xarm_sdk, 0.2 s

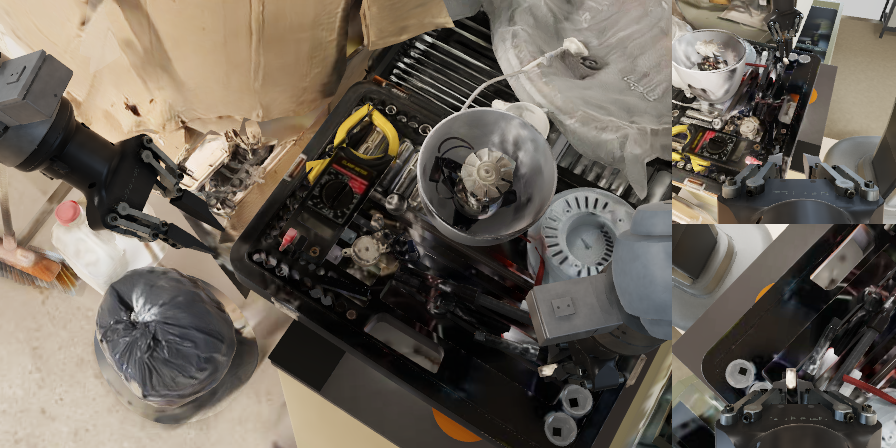R 360 -143 16, -3 6 -100, 88 47 0, 11. L 348 215 146, 0 -69 -72, -100 0 0, 23. Camera 99 15 874, 38 12 -92, 29 -96 0
right.set_servo_cartesian([360.3, -142.9, 15.7, 179.9, -3.8, 118.1])
right.set_gripper_position(93)
left.set_servo_cartesian([347.8, 215.4, 146.3, -180.0, -43.7, -90.0])
left.set_gripper_position(192)

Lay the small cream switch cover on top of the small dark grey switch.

right.set_servo_cartesian([359.6, -142.8, 17.6, 180.0, -3.8, 118.0])
right.set_gripper_position(166)
left.set_servo_cartesian([347.9, 215.5, 146.4, -180.0, -43.7, -90.0])
left.set_gripper_position(198)
